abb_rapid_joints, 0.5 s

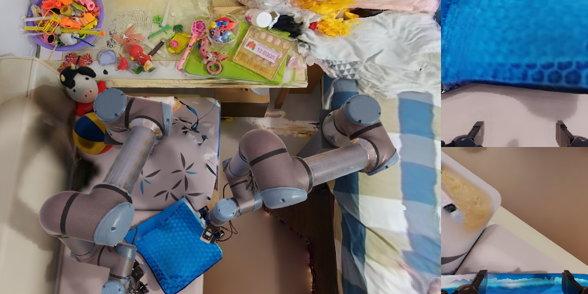R joints 202 -25 105 -187 -86 -12, -372 100 416, -17 25 -95, -82 -57 0, 88. L joints -101 -30 102 -157 -87 37, -586 385 418, 6 -6 -100, -74 -68 0, 87. Camera -435 43 2004, 26 1 -97, 2 -100 0
T_ROB_R: MoveAbsJ [201.7,-24.9,105.5,-187.2,-85.8,-11.5], vmax, fine, tool0;
T_ROB_R: g_MoveTo 87.6;
T_ROB_L: MoveAbsJ [-101.0,-30.3,102.0,-157.3,-86.9,36.8], vmax, fine, tool0;
T_ROB_L: g_MoveTo 87.1;

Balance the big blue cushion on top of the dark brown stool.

T_ROB_R: MoveAbsJ [201.8,-21.7,103.3,-188.5,-85.8,-11.4], vmax, fine, tool0;
T_ROB_L: MoveAbsJ [-100.8,-27.1,100.7,-159.1,-86.8,36.9], vmax, fine, tool0;
T_ROB_L: g_MoveTo 87.3;
